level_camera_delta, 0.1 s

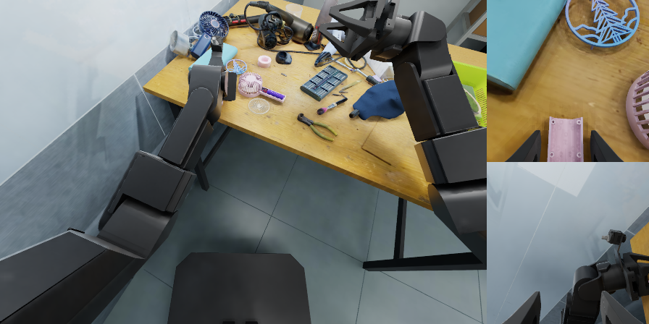R 172 186 416, -98 -10 18, 1 87 50, 42. L -49 394 466, 7 71 70, 100 -2 -9, 35. Base. Camera 409, 3 87 49, 100 -4 0

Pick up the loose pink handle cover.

R500500500500500500501 L502500502500501501499 B500500500
